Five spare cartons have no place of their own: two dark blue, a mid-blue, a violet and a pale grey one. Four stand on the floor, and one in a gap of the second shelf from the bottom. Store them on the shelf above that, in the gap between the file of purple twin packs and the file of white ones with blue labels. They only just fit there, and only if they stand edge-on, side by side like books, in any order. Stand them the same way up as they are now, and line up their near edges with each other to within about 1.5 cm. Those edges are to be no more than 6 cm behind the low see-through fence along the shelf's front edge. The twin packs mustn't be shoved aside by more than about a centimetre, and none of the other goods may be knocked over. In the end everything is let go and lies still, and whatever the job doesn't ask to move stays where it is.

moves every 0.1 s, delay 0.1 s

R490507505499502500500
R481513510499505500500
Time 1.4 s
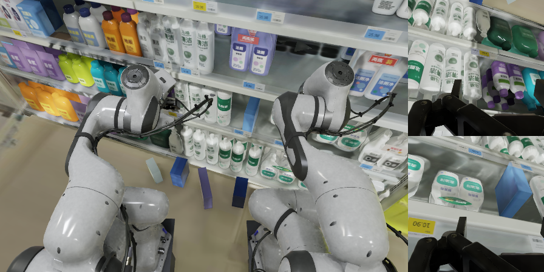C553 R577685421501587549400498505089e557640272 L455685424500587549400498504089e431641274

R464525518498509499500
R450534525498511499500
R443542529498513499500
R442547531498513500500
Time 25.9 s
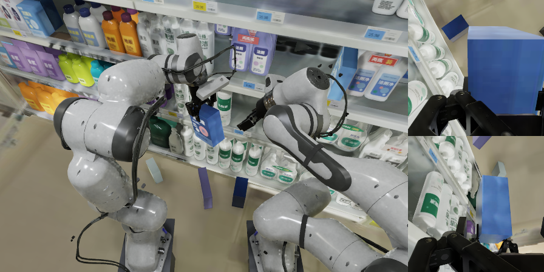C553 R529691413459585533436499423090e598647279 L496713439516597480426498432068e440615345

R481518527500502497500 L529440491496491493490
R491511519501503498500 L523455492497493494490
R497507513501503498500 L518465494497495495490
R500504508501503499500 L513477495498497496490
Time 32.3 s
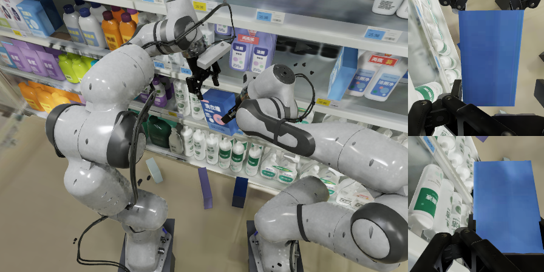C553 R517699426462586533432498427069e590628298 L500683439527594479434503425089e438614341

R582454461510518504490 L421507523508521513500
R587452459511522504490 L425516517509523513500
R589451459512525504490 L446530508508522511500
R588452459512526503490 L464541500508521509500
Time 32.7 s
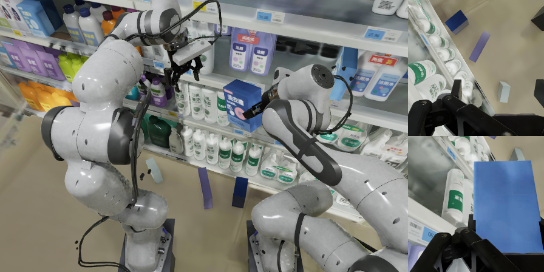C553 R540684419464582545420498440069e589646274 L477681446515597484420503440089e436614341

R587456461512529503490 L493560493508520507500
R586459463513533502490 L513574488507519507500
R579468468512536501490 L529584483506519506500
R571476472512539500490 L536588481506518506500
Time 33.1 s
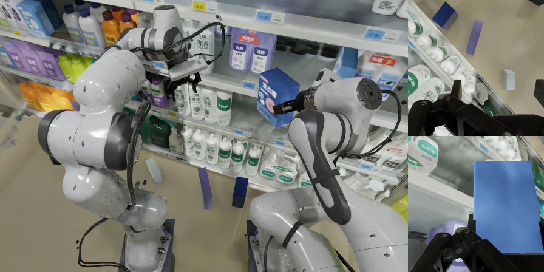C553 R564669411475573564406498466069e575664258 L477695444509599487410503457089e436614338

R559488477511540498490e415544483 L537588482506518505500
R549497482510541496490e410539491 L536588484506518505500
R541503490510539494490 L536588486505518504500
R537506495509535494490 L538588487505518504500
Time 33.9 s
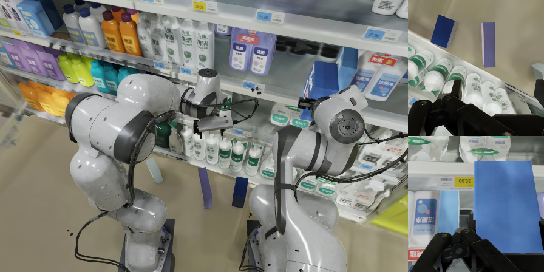C553 R588665410521560577404497528069e540673255 L503744430502600495400501490089e445616349

R516504513501506495490 L545592490503517501500
R513502506500505495490 L546594490503515501500
R511500500500504495490 L547595492502513501500
R510498497500504495490 L549597494502511501500
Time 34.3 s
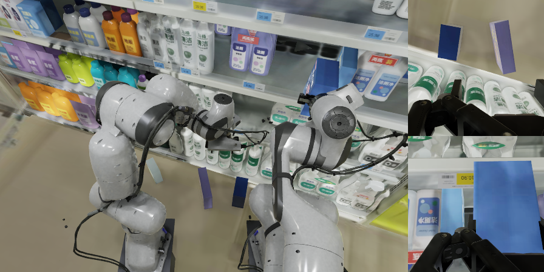C553 R590667415524558578405496532069e539666258 L514767425501600498400501508089e455622364

R510497495500504495490 L550599499502509501500
R510497495500503495490 L549601502502508501500
R510497495500503495490 L545599505501506501500
R510497495499503495490 L541596506501505501500
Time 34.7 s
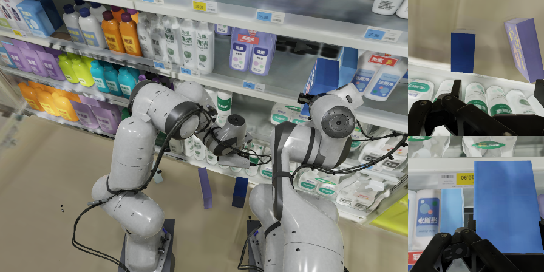C553 R590667415524558578406496533069e539666258 L528791421501600499402501518089e470636378

R510498495499503495490 L535585508502504501500
R510498495499503495490 L530575508502503501500
R510497494499503495490 L522559508502503501500
R510497494500503495490 L517546508502502501500
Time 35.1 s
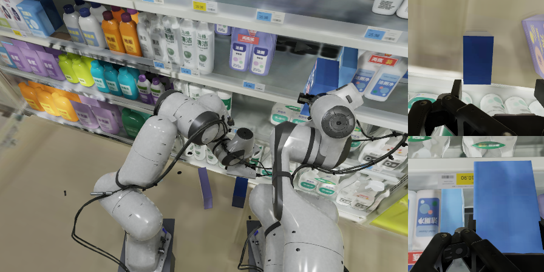C553 R590667415524558578406496533069e539666258 L536810420501600498402501522089e482652386

R510497494500503495490 L510532508
R510497494500503495490 L505522507
R510497494500503495490 L501516505
R510497494500503495490 L499513503
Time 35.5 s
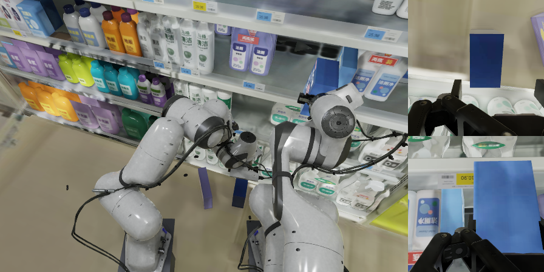C553 R591667415524558578406496533069e539666258 L541819422501600498403501523089e486660388

R509497495500503495490 L499511501
R506498496500502496490 L499510500
R502498497500501497490 L499509500
R500499497 L499509500
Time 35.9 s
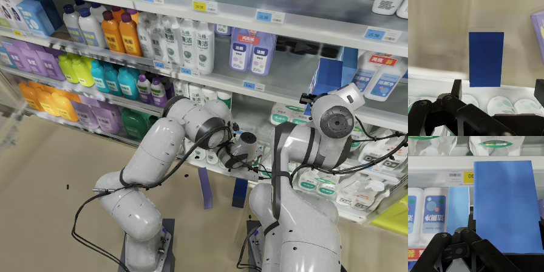C553 R593666415528558577406499535069e537666259 L541820422500600498403501524089e486661388

R499499498 L499509500
R499499498 L499509500
R499499498 L499508500
R499499498 L500506500
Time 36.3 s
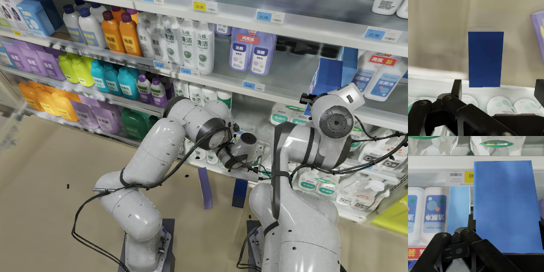C553 R593666414528558577406500535069e537666259 L541821422500600499403500524089e487662388

R499499498 L500503500
R499499498
R500500498
R500501498 L500498500
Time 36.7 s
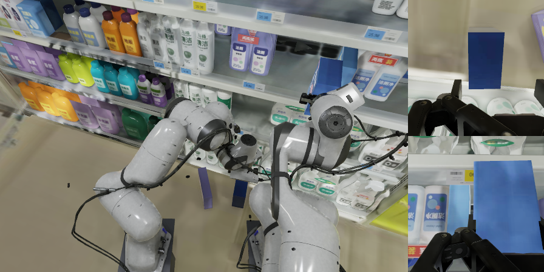C553 R593666414529557577406500535069e537666259 L541823422500600499403500524089e487663388

R500502499 L500498500
R500503499 L499498500
R500504499 L499498500
R500504499 L499498500
R500504499 L499498500
R500504499 L499498500
R505504513500501500490 L500513501
R511505527501501500490 L500527501
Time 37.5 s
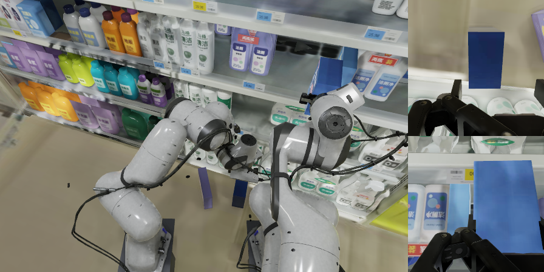C553 R593665414529557577406501535069e537665259 L541823422500600500403500524089e488664389

R519505547503501500490 L502548502
R526507564502501500490 L503564503
R532508571501501501490 L505575504
R536508574500501501490 L506580505
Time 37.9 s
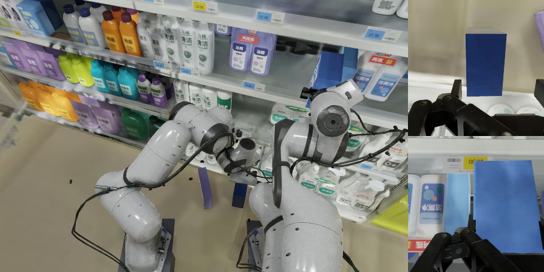C553 R596665423530551580406501535069e538654265 L540833422499600499403499524089e490672390

R538504570500501501490 L507576507
R538502565500501501490 L508571508
R531508551 L509556508
R524515538 L509543507
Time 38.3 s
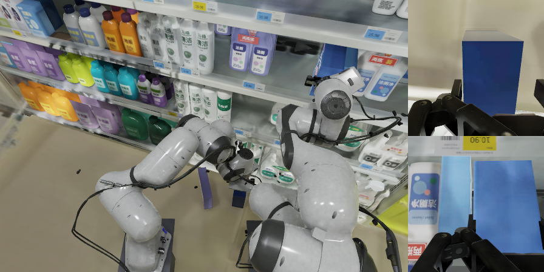C553 R604667440531550581407500536069e544632282 L540853423499600499403499523089e493690392

R515525526497500501490 L508527506
R510532517495500502490 L506515505
R508531512493499503490 L504507504
R508528509492499503490 L503503502
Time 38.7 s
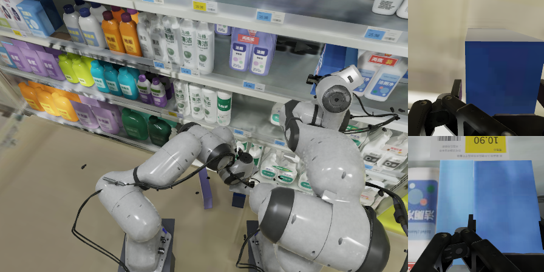C553 R608673446531552580407500536069e548625293 L541861424499600500403500523089e493699392

R508523508492499503490 L501502501
R506520508491499503490 L500503500
R504514508492499503490 L499503499
R503509507494499502490 L499503499
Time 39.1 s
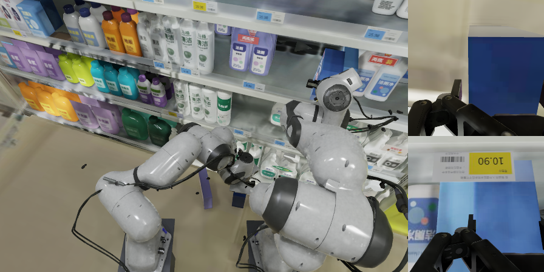C553 R610681447530558576407499537069e550622297 L542861425500600500403500523089e493700392

R502505507496498501490 L499503499
R502504506496498501490 L499503499
R502504505497498501490 L499503499
R502503505497499501490 L499503499
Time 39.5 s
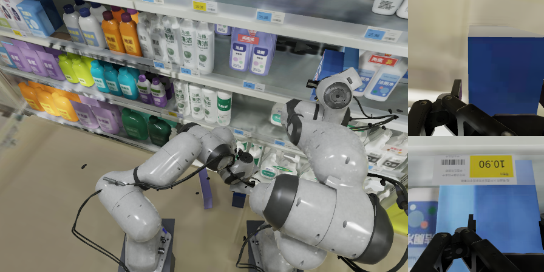C553 R610682447530559575407500537069e550622298 L542861424500600500403500523089e493700392

R501503505497499501490 L500503499
R501503505497499501490 L500502500
R501503505497499501490
R501503505497499501490
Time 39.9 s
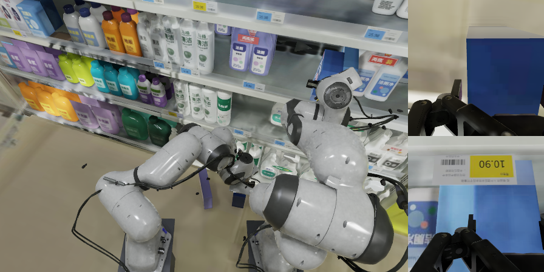C553 R610682447530559575407500537069e550622298 L542862424500600500403500524089e493701392

R501503505497499501490
R501503505497499501490
R501502504
R501501503
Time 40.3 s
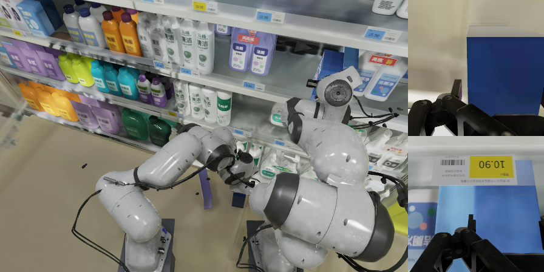C553 R610682448529561574407500537069e551621299 L542862425500600500403500524089e493701392

hold
hold
hold
hold
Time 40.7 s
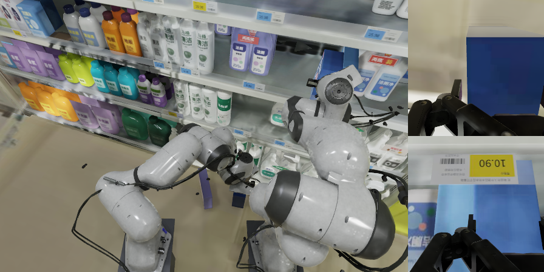C553 R610682448529562573407500537069e551621299 L542862425500600500403500524089e493701392

hold
hold
hold
hold
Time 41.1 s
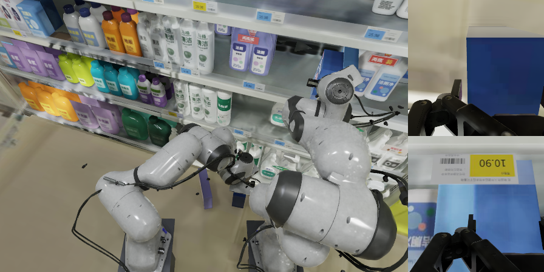C553 R610682448528562573407500536069e552621299 L542862425500600500403500524089e493701392

R499501500
R498501501
R498501500500500500521 L500499499500500500460
R497501500500500500521 L500499499500500500460
R497501500500500500521 L500486498500500500460
R496502499500500500513 L499473497500500500460
